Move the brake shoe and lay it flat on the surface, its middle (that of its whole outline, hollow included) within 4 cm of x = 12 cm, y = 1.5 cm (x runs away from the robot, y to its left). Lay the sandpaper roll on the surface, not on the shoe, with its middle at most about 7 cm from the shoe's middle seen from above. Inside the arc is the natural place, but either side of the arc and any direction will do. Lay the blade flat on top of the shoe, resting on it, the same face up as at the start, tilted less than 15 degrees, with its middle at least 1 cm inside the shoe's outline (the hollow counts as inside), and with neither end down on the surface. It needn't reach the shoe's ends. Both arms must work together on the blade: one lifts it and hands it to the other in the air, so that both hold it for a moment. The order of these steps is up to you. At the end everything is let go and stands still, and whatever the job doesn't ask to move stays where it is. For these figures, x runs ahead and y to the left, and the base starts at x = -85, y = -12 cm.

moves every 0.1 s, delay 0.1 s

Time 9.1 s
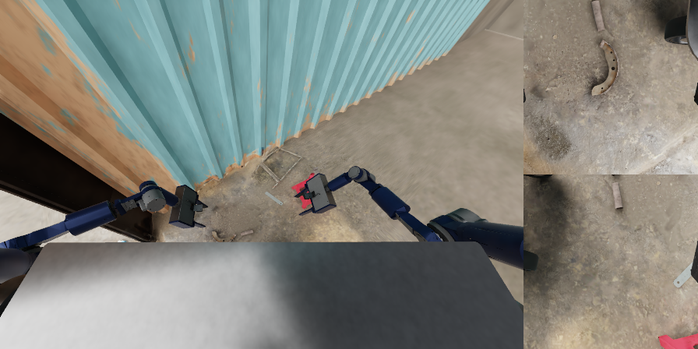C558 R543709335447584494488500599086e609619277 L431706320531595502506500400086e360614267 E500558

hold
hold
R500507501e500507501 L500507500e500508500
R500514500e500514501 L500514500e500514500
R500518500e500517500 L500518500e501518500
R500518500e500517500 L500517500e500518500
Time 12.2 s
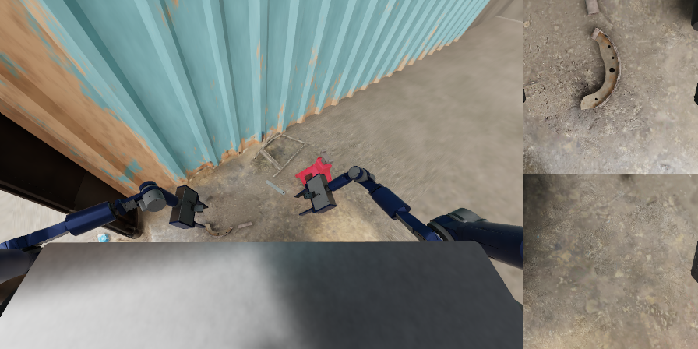C558 R544709335447584493488500599086e609619277 L431706320531595501505500400086e360613267 E500558

R500518500e500518500 L500518500e500518500
R500518500e500518500 L499518500e500517500
R500517500e500517500 L500517500e500517500
R500517500e500517500 L500518500e500518500
R500518500e500518500 L500518500e500518500
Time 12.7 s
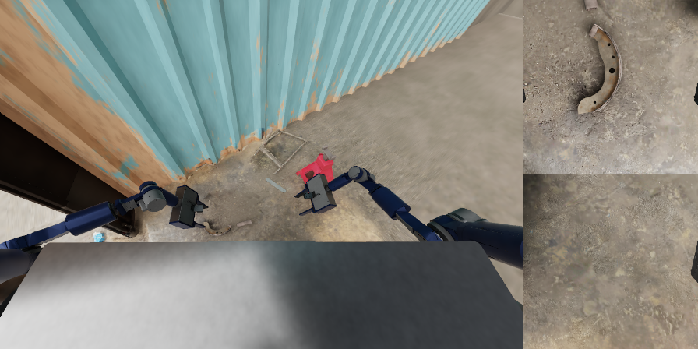C558 R544709335447584493488500599086e609619277 L431706320531595501505500400086e360614267 E500558

R500518500e500518500 L500518500e500518500
R500518500e500518500 L500518500e500518500
R500518500e500517500 L500517500e500518500
R499517500e500517501 L500517500e500518500
R500517500e500518500 L500518500e500518500
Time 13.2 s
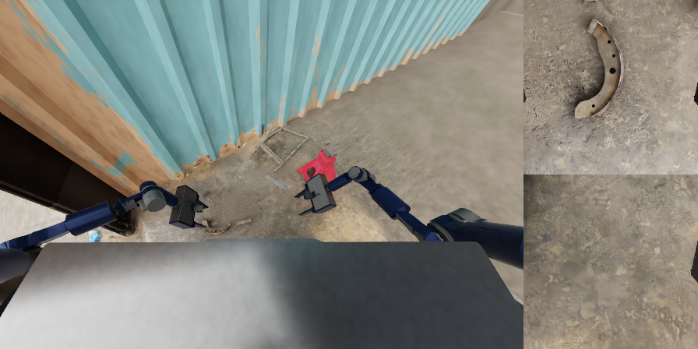C558 R543709335447584493488500599086e609619277 L431706320531595501505500400086e360614267 E500558

R500518500e499518500 L500518500e500518500
R500518500e499518501 L500518500e500517500
R500517500e500518501 L500518500e500517500
R500518500e500518501 L500517500e500518500
R500518501e500518501 L500517500e500518500
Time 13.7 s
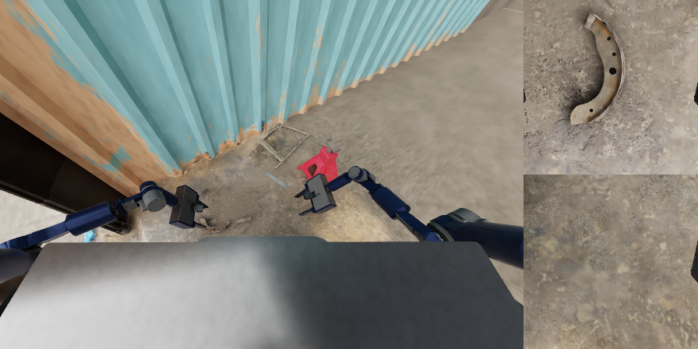C558 R544709335447584493488500599086e609619277 L431706320531595501505500400086e360614267 E500558

R500518500e500518501 L500518500e500518500
R500518500e500518500 L500518500e500518500
R500517500e499518500 L500518500e500518500
R500517500e500518500 L500518500e500517500
R500518500e500517500 L500517500e500517500
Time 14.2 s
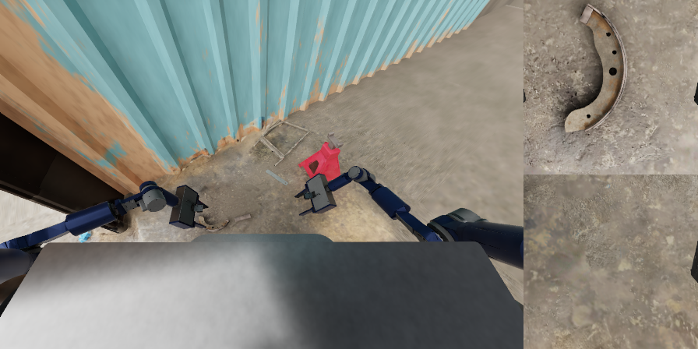C558 R544709335447585494488500599086e609619277 L431706320531595501505500400086e360614267 E500558

R500518500e500518501 L500517500e500518500
R500518500e500518500 L500518500e500518500
R500518500e500518500 L500518500e500518500
R500517500e500518500 L500518500e500518500
R500518500e500518500 L500518500e500518500
